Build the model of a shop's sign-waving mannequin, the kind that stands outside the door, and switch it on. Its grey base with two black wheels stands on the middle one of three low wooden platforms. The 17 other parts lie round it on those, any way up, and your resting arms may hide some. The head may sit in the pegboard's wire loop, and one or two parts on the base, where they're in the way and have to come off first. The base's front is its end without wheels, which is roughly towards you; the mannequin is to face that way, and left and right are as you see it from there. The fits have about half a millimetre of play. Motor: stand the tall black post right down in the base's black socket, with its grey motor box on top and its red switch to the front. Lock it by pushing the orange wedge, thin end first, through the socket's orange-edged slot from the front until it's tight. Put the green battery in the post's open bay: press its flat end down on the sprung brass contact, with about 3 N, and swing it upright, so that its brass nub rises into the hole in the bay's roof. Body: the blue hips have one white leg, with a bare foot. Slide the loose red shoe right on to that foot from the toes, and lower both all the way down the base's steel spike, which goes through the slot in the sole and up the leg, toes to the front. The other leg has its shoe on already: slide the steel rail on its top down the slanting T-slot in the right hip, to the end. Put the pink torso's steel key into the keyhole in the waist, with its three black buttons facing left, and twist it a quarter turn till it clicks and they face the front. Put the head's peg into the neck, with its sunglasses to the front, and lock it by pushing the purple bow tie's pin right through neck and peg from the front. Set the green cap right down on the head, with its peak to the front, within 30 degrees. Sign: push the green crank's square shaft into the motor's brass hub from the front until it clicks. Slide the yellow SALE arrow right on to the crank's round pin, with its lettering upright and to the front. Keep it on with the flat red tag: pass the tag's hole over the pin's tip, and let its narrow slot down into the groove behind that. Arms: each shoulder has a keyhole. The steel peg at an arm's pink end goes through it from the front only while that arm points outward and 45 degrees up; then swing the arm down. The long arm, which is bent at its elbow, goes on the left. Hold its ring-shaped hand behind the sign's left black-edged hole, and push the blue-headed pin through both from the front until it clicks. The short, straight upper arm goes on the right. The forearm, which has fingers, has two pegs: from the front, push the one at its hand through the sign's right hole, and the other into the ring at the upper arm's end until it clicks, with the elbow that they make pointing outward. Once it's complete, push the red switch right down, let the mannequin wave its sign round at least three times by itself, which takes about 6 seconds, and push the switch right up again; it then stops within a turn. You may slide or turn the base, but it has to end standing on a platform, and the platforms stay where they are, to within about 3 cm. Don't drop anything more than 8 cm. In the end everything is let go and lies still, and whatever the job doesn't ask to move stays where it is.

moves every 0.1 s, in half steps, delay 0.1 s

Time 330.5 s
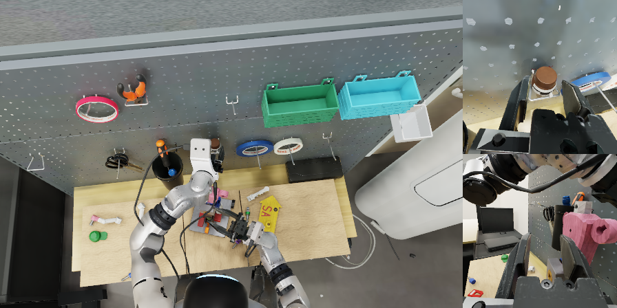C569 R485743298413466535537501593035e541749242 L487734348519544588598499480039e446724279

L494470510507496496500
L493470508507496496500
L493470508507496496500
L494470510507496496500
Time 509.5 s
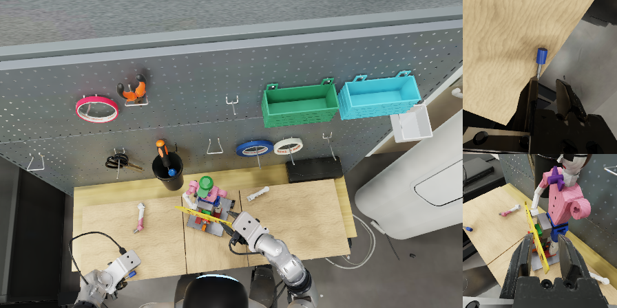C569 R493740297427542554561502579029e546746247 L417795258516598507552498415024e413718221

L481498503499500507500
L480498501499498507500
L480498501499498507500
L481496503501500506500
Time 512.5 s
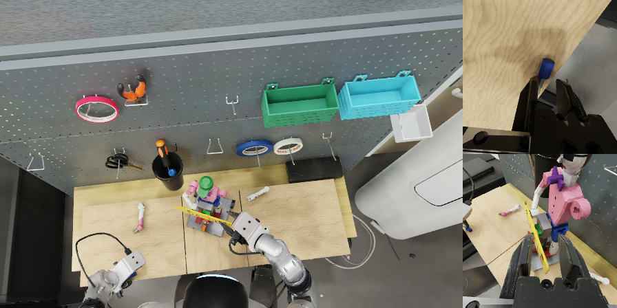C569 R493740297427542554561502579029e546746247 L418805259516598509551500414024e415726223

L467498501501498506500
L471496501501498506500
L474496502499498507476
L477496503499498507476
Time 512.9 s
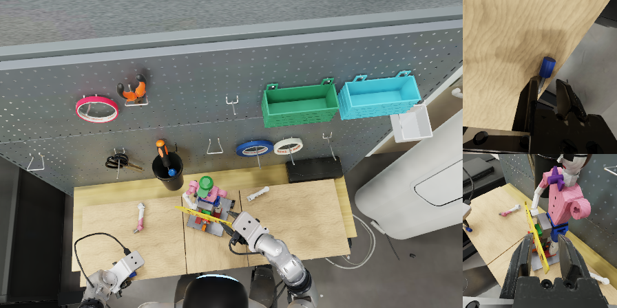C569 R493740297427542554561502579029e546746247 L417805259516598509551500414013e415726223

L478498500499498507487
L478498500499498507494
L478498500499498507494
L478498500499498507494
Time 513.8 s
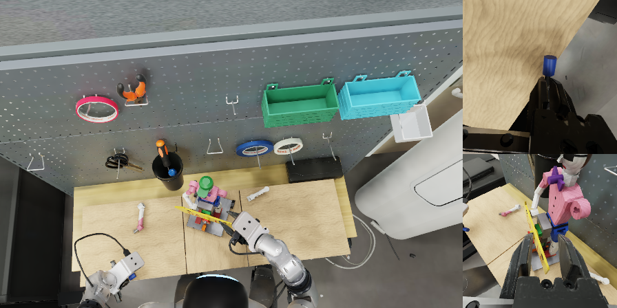C569 R493740297427542554561502579029e546746247 L416799257514599507550498414006e414722222

L489468522506498503494
L487490518505498504494
L484494508503498505494
L483494506501498506494
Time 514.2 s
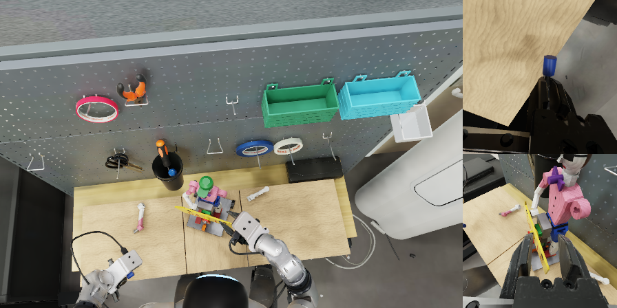C569 R493740297427542554561502579029e546746247 L417796258515599508550500414006e413718221

L483494506
L483496506
L483496506
L483496506
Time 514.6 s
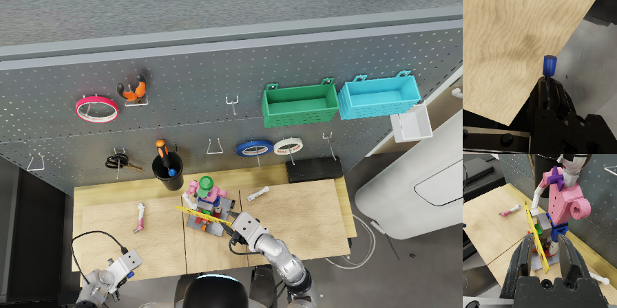C569 R493740297427542554561502579029e547746246 L417795258515599508550500414006e413718221

L484496504
L484496504
L485496506
L483496506
L483496506
R502524474507488510500 L518490509511500490494
R504550451517478520500 L553482515519502479494
R503574424530466532500 L594464535536502461494
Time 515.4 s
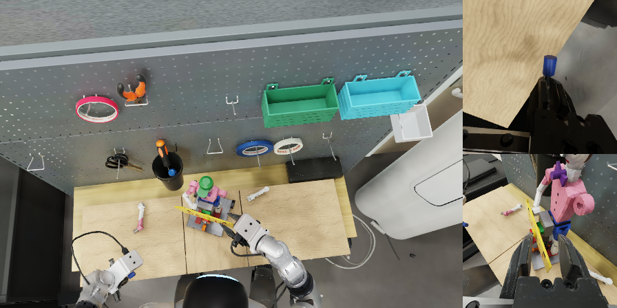C569 R496747293424539552558505581029e549746239 L422795258521597511550499413006e414719219

R493570413543456543500 L612452550548502453494
R495560421543460536500 L622444556556502446494
R497550434536468526500 L623442556556504446494
R499528458521480514500 L626444552555504445494
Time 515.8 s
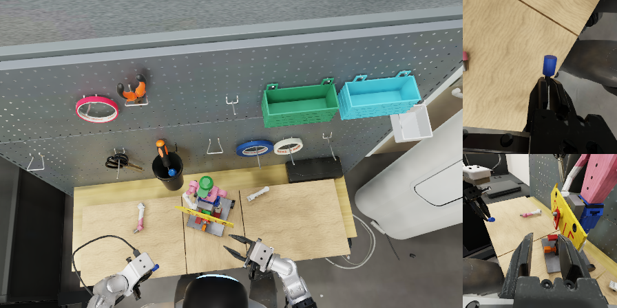C569 R495758281409511539539497592029e552745220 L444786266550578537550509414006e418724212

R499516476508490507500 L628446547553504446494
R498504488 L628448542553504446494
R496500493 L625452537549504447494
R497500495 L626454534549506447494
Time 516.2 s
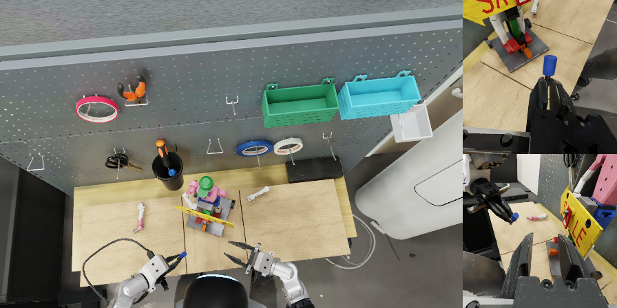C569 R496760278407507536536495593029e551746220 L468775276572539557554519418006e427736211

R497500495 L627456531549506447494
R499500494 L606468522539506457494
R497500495 L585478512530506466494
R497500495 L545494499514504484494
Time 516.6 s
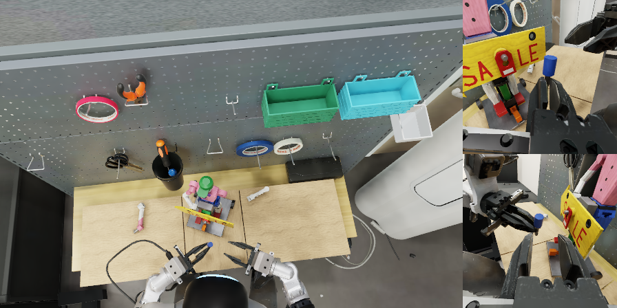C569 R496760278407507536536495593029e551746220 L487767282579501561559524423006e437748215

R497500495 L520504494504502495494
R497500495 L503508494
R497500495 L503508496
R500500496 L503506496
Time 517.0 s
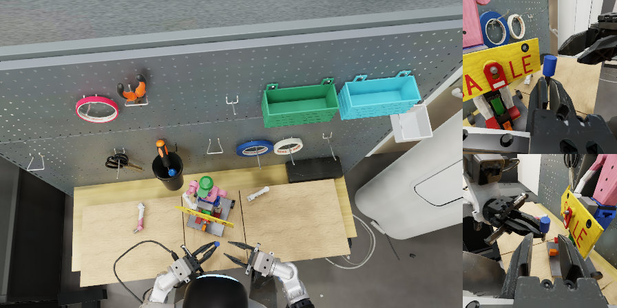C569 R495760278407507536536495593029e551746220 L489766282580497560559524423006e440750217

L501506497
L501506497
L501504497
L502506495
L502506495
L501504497
L501506497
L501506497
R488500506 L500506496
R477500512 L502506495
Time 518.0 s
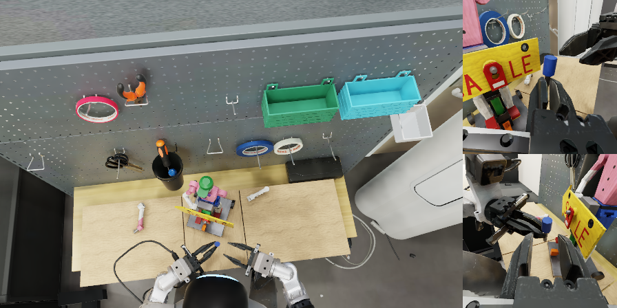C569 R495760278407506536535495593029e551746220 L489766282580497560559524423006e440750217

R472500512 L502506495
R476504510499498498500 L501506497
R480504508 L501504497
R480502508 L501506497
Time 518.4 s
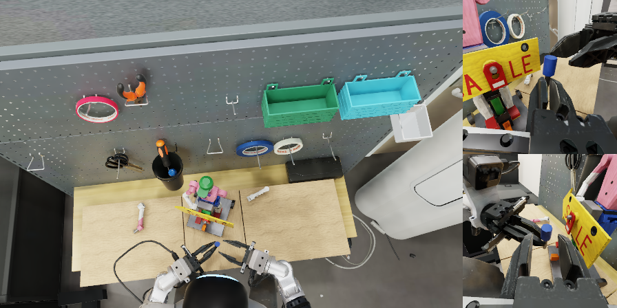C569 R491759280406506535535495594029e549747222 L489766282580497560559524423006e440750217

R488504506 L502506495
R488504506 L502506495
R486504507499498498500 L500506496
R484502508 L501504497
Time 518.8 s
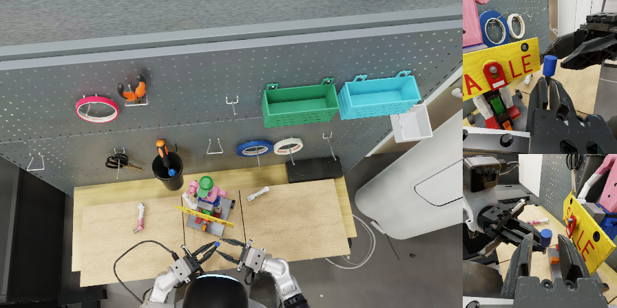C569 R489759281406506535534495594029e548748223 L489766282580497560559524423006e440750217

R489502506 L501506497
R495504503 L501506497
R496502502 L501506497
R496502502 L500506496
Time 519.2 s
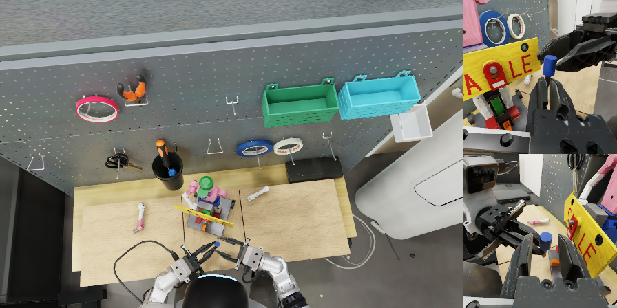C569 R488760281406507534534496594029e547749224 L489766282580497560559524423006e440750217

R496502502 L502506495
R496502502 L502506495
R496502502 L501506497
R496500502 L501504497
R496500502 L501506497
L502506495
L502506495
L501506497
L501504497
R500502500502498499500 L501506497
L500506496
R500500500502498499471 L502506495
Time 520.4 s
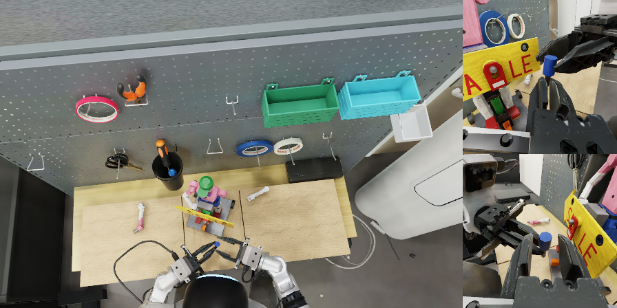C569 R488760282406507534534495594029e547749225 L489766282580497560559524423006e440750217

R499500498500498500471 L502506495
R500500500500498500484 L501506497
R500500500500500500487 L501506497
R500500500500500500487 L503506496
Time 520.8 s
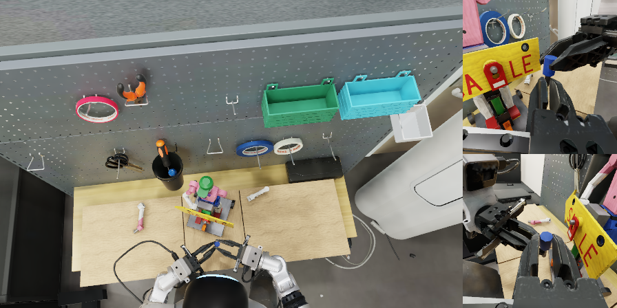C569 R487760281406507533532494594014e547749225 L489766282579497561559524423006e440750217

R500500500500500500487 L502506495
L502506495
L502506495
L502506495
L503506496
L503506496
L502506495
L502506495
L502506495
L503506496
L503506496
L502506495
L502506495
L502506495
L503506496498502501514
L503506496500502500512
L502506495498502501509
L502506495
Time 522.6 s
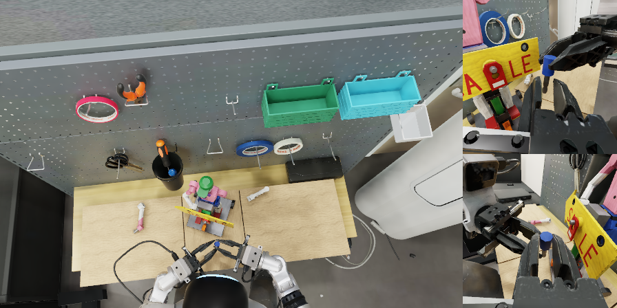C569 R487760281406507533532494594014e547749225 L489767282580497560559524423017e440750217

L503506496
L503506496
L492506488
L481506481
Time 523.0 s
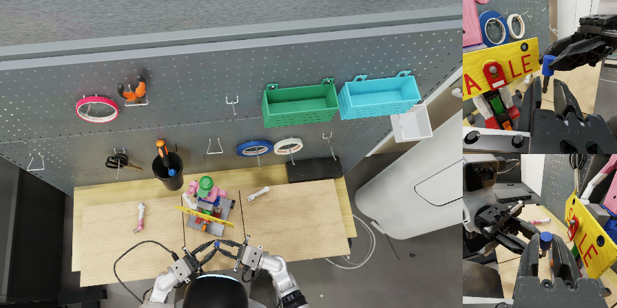C569 R487760281406507533532494594014e547749225 L489767282580497560559525423017e439749217

L482506482
L480502488
L483506489
L480506488
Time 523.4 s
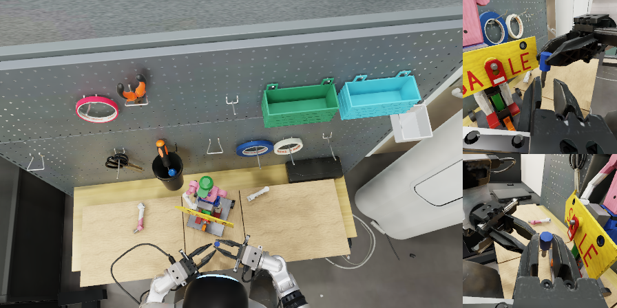C569 R487760281406507533532494594014e547749225 L487766279581497559558525422017e438748216

L482506487
L480506488
L482506487
L483506489
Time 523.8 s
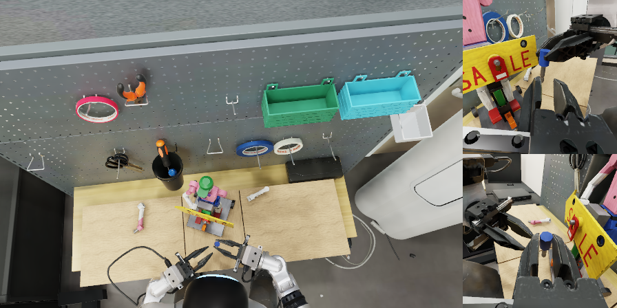C569 R487760281406507533532494594014e547749225 L484766277581497559558525422017e437747215

L487506493
L492508497
L495508498
L495508498
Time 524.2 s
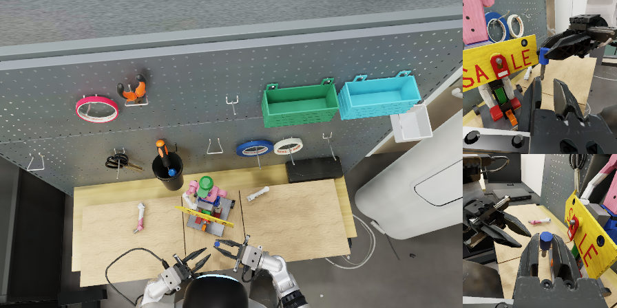C569 R487760281406507533532494594014e547749225 L483766277581497559558525422017e436747214

L495506498
L495506498
L495506498
L495506498
L495506498
L497506499
L497506499
L497506499
L497506499
L497506499
L497504499
hold
